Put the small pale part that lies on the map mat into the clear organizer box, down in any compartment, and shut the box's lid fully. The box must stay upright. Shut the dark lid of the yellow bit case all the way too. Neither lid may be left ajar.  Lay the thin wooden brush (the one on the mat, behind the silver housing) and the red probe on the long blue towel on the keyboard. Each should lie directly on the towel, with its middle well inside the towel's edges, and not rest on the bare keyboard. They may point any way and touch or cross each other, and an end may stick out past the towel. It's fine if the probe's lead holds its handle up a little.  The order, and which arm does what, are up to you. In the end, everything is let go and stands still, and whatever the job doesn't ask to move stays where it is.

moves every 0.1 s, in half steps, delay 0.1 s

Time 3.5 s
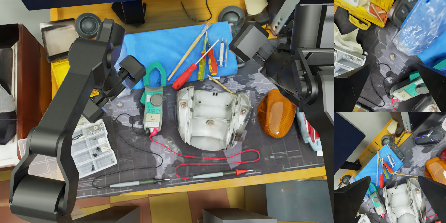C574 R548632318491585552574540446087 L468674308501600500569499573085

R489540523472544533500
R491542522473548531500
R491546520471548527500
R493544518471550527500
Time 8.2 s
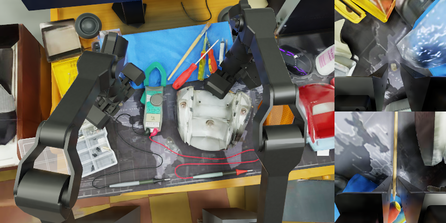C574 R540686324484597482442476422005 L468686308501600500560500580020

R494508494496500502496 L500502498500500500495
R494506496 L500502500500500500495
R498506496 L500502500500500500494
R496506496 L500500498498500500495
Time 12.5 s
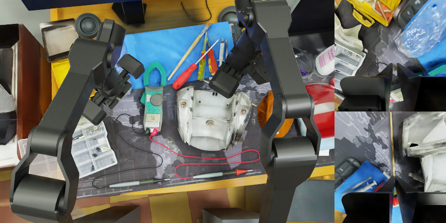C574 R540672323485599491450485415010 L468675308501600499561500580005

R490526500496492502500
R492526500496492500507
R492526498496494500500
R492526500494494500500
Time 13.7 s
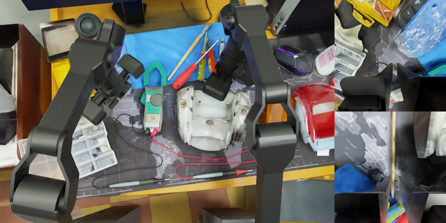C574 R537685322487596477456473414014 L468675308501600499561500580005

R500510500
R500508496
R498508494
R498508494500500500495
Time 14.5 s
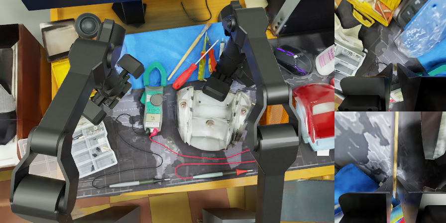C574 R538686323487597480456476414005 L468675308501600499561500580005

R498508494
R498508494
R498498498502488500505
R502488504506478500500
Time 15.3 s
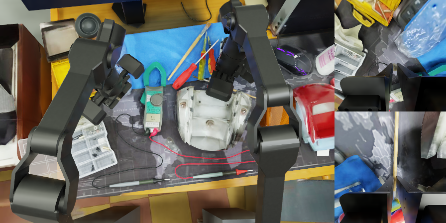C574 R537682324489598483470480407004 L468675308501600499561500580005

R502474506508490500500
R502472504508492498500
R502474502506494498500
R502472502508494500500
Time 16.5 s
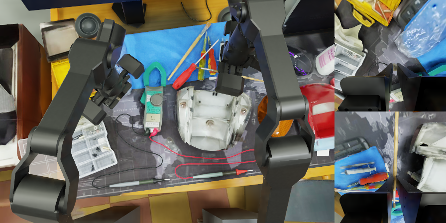C574 R538665325490599497484496401004 L468675308501600499561500580005

R502484502
R502494500
hold
hold
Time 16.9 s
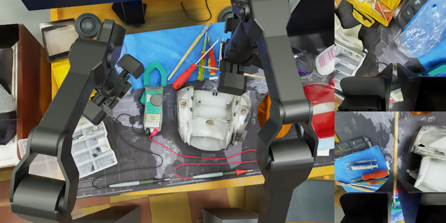C574 R538663325490599499486498401004 L468675308501600499561500580005

hold
L498500492500502500500
L495496478500510500500
L490492455500518502500
L487492435500528502500
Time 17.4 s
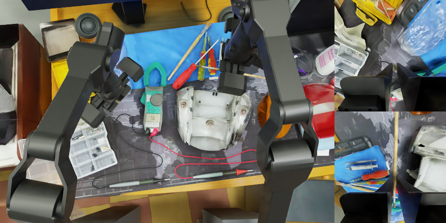C574 R538663325490600499486498401004 L467674304501600499565500576005

L484496419500532502500
L482500409500536502500
L481506401500538502500
L481514401500538502500
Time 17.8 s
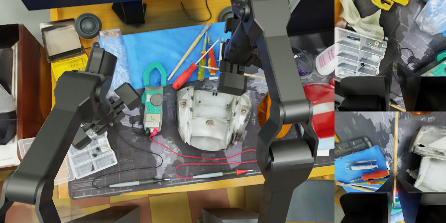C574 R538663325490600499486498401004 L464673286501600499581500558005

L480518407500536500500
L484520421500530500500
L487518439500524502500
L494512464500516502500
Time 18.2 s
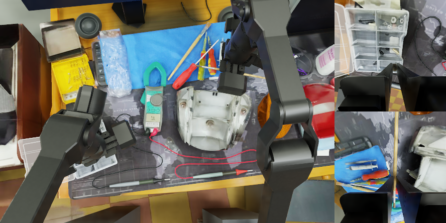C574 R538663325490600499486498401004 L460676269501600499592500539005

L499506486
hold
hold
hold
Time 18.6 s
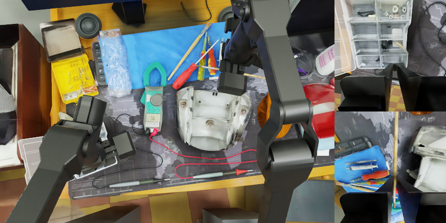C574 R538663325490600499486498401004 L460676267501600499593500536005

hold
R490502508504496500500
R461504524514486499500
R424504544528474495500
R387502559538462494500
R365496560544458494500
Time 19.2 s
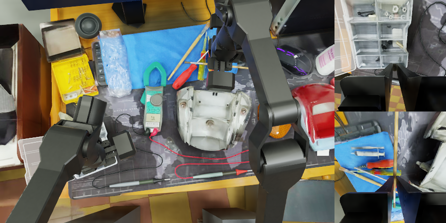C574 R525664333491599514502515401004 L460676267501600499593500536005

R353490551544456496500
R358484537542462498500
R381482522534470500500
R425490510522482501500
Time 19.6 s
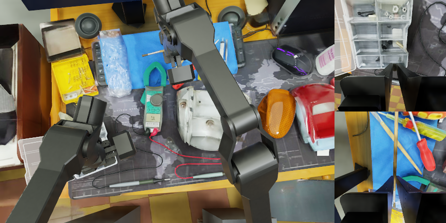C574 R496661341485591539528542413004 L460676267501600499593500536005

R470496505508492500500
R496502502
hold
hold
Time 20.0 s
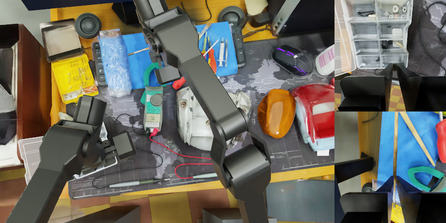C574 R493661342484590541530544416004 L460676267501600499593500536005

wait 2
R498510504 L498504500
R498520510 L500508500
R495524514 L500512500
R497524514 L500512500
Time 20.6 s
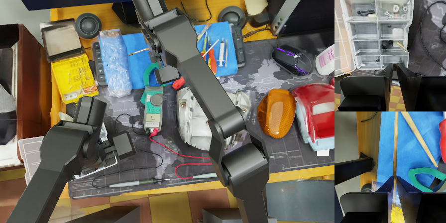C574 R492664343484590541531544416004 L460678267501600499593500537005

R495522514 L500512500
R495524514 L500512500
R495522514 L500512500
R495524512 L500512502
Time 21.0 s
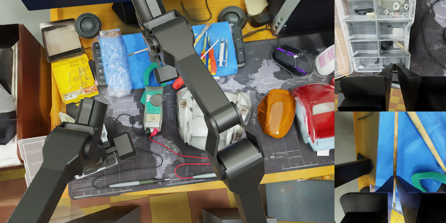C574 R492669346484590541531544416004 L460680267501600499593500537005

R495524512 L500512502
R495524514 L500512500
R495522514 L500512500
R495522512 L500512500
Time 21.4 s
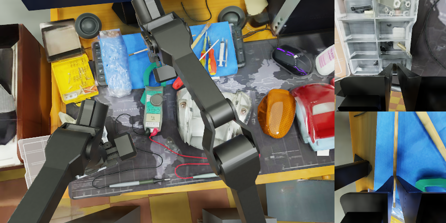C574 R491674348484590541531544416004 L460682267501600499593500537005

R495520512 L500512500
R495516512 L500512500
R498516510 L500512500
R496516510 L500512502
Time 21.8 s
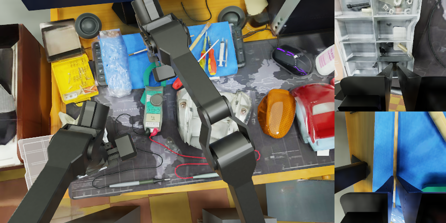C574 R490678350484590541531544416004 L460684267501600499593500537005

R496510506502500500516 L500508500500498500514
R500502502502500500516 L500504500500498500514
R500502500500500500510 L500500500500500500509
hold
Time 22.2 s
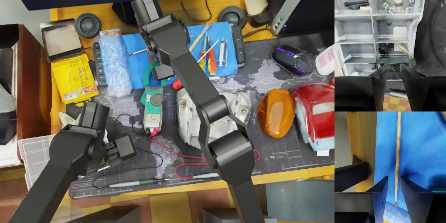C574 R490679351484589542530545416017 L460685267501600499593500537020

hold
hold
hold
R502490496 L500490500
R502482490 L500480500
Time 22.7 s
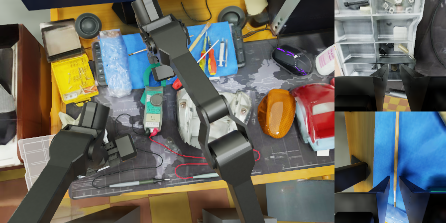C574 R490679351484589542530545416017 L460685268501600499593500537020

R505478488 L500474500
R505474488 L500474500
R503474488 L500476500500500500506
R503474488 L500476500500500500506
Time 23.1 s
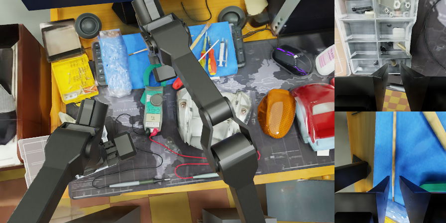C574 R491675348484590541531544416017 L460680268501600499593500537021

R504474490 L500476498500500500519
R504474490 L500474498500500500515
R505474488500500500505 L500474500500500500520
R505474488500500500505 L500474500500500500512
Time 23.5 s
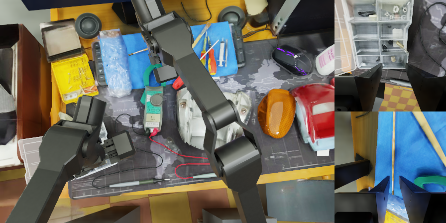C574 R492670346484590541531544416020 L460675268501600499593500537046

R503474488502500500505 L500476498500500500522
R504476490 L500476498500500500513
R502484494 L500486500500500500507
R502492498 L500496500
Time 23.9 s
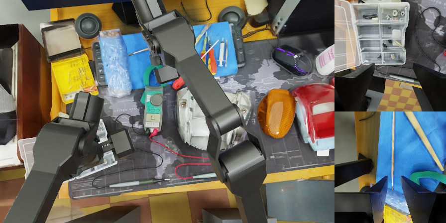C574 R492666344484589542531545416024 L460671268501600499593500537070

hold
hold
hold
R500496502
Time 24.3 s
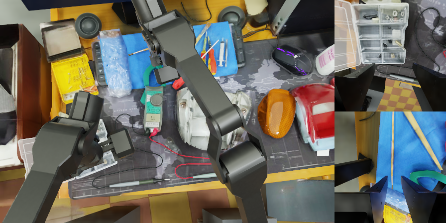C574 R492666344484590542531545416024 L460671268501600499593500537069

hold
hold
hold
hold
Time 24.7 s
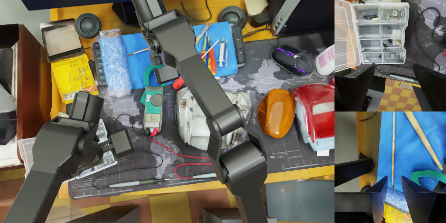C574 R492665344484589542531545416024 L460671268501600499593500537069

L492496504
L468488508
L437476515
L411468514
L392462507502500502500
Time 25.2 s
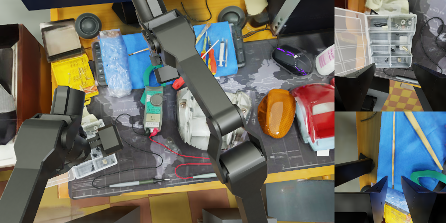C574 R492665344484589542531545416024 L449667270501600499593500538069

L384460494
L387462483
L399464475500502502500
L421472474
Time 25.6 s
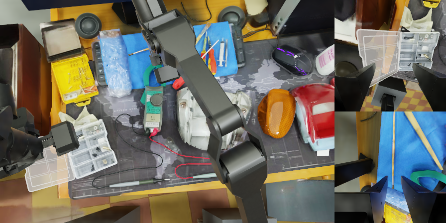C574 R492665344484589542531545416024 L427660267501600500593499538069

L453482482
L480492493
L496500500
hold
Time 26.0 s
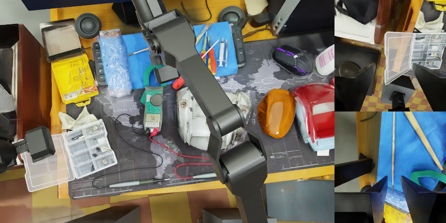C574 R492665344484589542531545416024 L421657265501600500593499537069

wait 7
R500498496
R497494484498500500500
R500486468496502500500
R498478452496504500500
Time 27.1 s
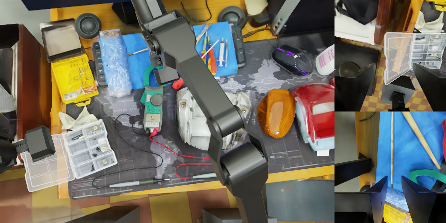C574 R492664341484590541530544415024 L421657265501600500593499537069

R501474436496506498500
R506474424494506498500
R510472410494508498500
R515472399494508498500
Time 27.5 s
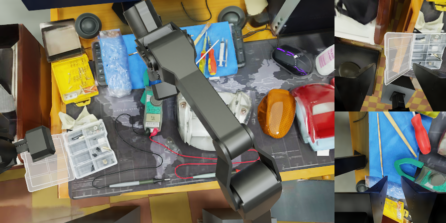C574 R493658326487591538527540413024 L421657265501600500593499537069

R523478389494510496500
R530482383496510496500
R540488380496510494500
R548496376496510494500
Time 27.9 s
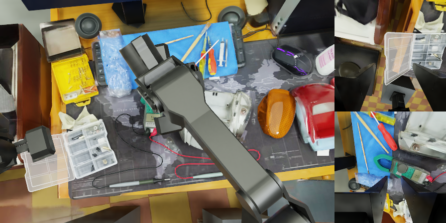C574 R499654303493593537523537410024 L421657265501600500593499537069

R554506378496510494500
R560516383498510494500
R565522389498508494500
R569530395498508494500
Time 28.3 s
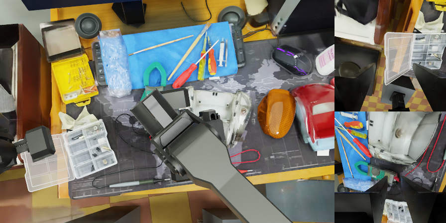C574 R511655279500593536518535408024 L421657265501600500593499537069

R566534407500508496500
R566538419502508496500
R561540429502508496500
R555540441500506494500
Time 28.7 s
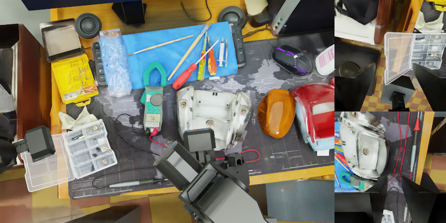C574 R524662262505593537515536408024 L421657265501600500593499537069

R548536450500504496500
R540532462502504496500
R527524475
R515514485
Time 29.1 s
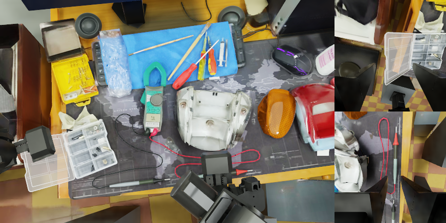C574 R532668254508592537513536408024 L421657265501600500593499537069

R506506494
hold
hold
hold
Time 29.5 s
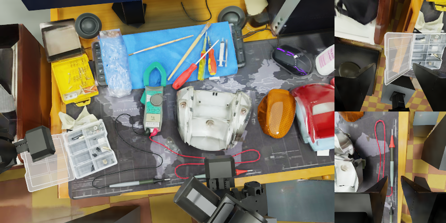C574 R533669254508592537513536408024 L421657265501600500593499537069

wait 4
R500508506498500500500 L502510500
R497516512496500500500 L504520502
R497522516 L504528502
R495522516496500500500 L502528502
R497522516494498500500 L502526502
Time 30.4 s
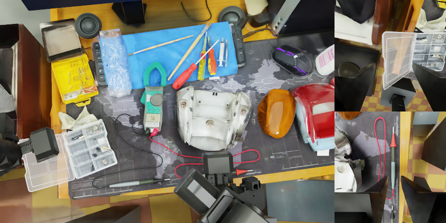C574 R533673256508593535513534407024 L422662265501600500593499536069

R495522516 L504526502
R497522514496498498500 L504528502
R499524512 L504528504
R502526510 L506524504
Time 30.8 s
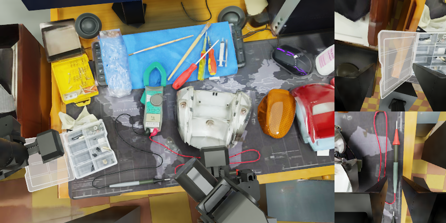C574 R532677259509594533514531406024 L422668266501600500593499537069

R502526508 L510520504
R500520504 L514502507
R498514502 L516488507
R500510500 L518480509
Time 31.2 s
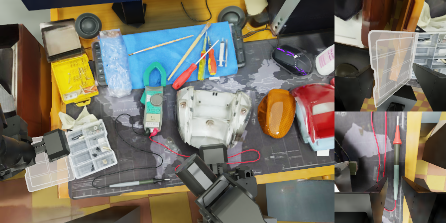C574 R532682260509594533514531406024 L425669267501600500593499537069

R500508500 L520478507
R500506500 L520478509
R500508500 L520480509
R500506500 L520482509
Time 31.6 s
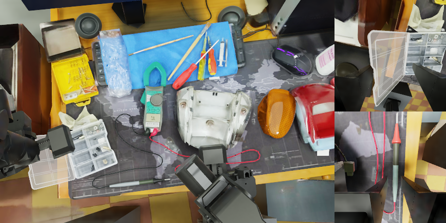C574 R532683260509594533514531406024 L429665268501600499593500537069

R500506500 L520482509
R500506502500500500495 L522482509500500498500
R500506502500500500495 L522484509
R500504500500500500493 L522486509
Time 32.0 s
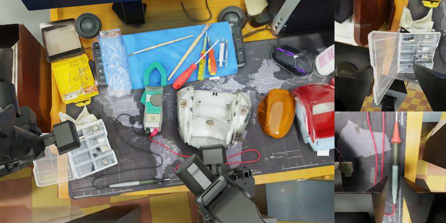C574 R532684261509594533514531406015 L433662270501600499593499536069

R498504500 L524488509
R500504500498500500492 L523488511
R500502500498500500494 L525490511
R500500500500500500495 L525492511
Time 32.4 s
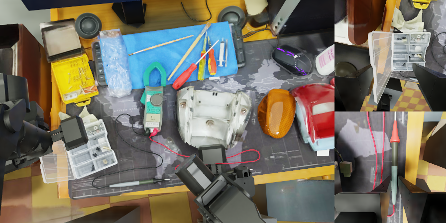C574 R532684261508594532514531406011 L438660272501600499593499536069

R500502500500500500495 L525492511
R500502500500500500495 L525494511
R500500500500500500495 L525496511
R500490496500500500505 L525498511
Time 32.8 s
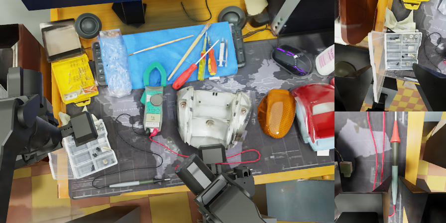C574 R532684261509594533514531406010 L443659274501600499593499536069

R502480492 L525500511
R500472490 L525500511
R498470492 L525502511
R496470492 L525506511
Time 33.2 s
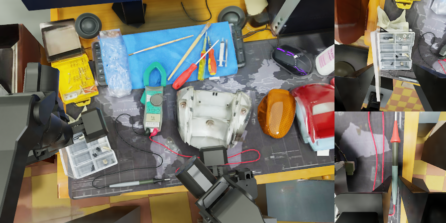C574 R532680259509594532514531406010 L448659276501600499593500536069

R496470492 L523506511
R494472492 L523508511
R492472492 L523510513
R492472494 L523512513
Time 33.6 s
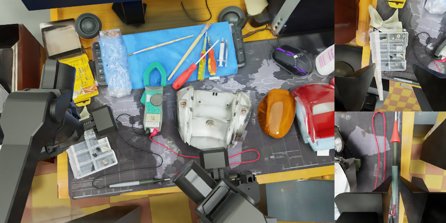C574 R531675257509594532514531406010 L453661278500600499593500536069

R492472494 L521512511
R490472494 L522516509500498498500
R490472492 L520516509
R488472493498498500500 L520518509
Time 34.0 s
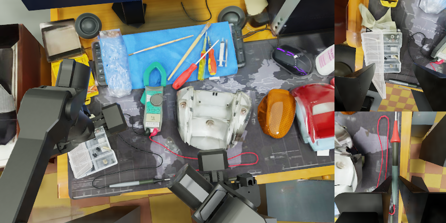C574 R530670255509594532515531406010 L457664280500600499593500537069

R486472495498496500500 L520520509
R484474495496492500500 L518522509
R482478495496488500500 L518522507
R480478497494486500500 L516522507
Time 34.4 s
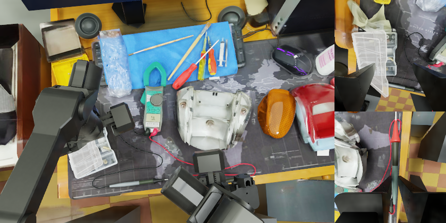C574 R527664254508595530519529406010 L461668281500600499593500537069

R478478499494486498500 L514524507
R478480501494484498500 L512524507
R478482501494482498500 L510526506
R476482501492482498500 L508526504
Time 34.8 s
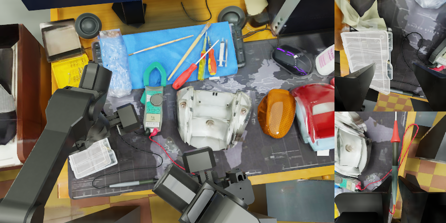C574 R522661254506596527530524408010 L463673282500600499593500537069

R476480501492482498500 L506526504
R476480501492480500500 L504526502
R476480501494480500500 L502528502
R486488501496488500500 L502530502
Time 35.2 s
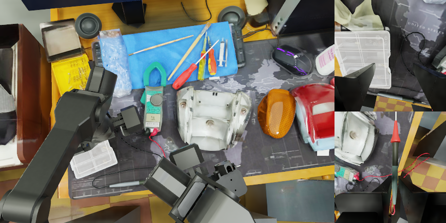C574 R518657255504598522542518411010 L464678283500600499593500537069

R496496500 L502528502
L502506502
L500488496
L500490500
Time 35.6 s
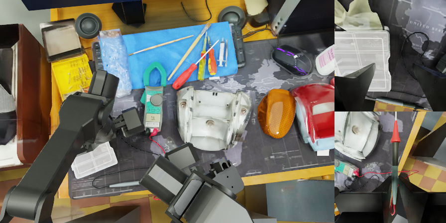C574 R517657255504598521544517412010 L464680283500600499593501537069

L502484502
L500482500
L500482500
L500484500500502500495
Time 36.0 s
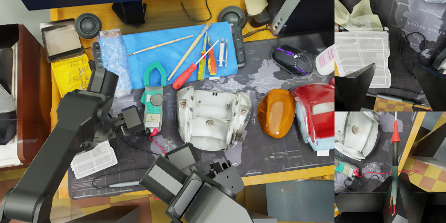C574 R517657254504598521544517412010 L464677282500600498593501537069

L500484502500502500495
L500486502500500500493
L500486502
L500486500502500498495
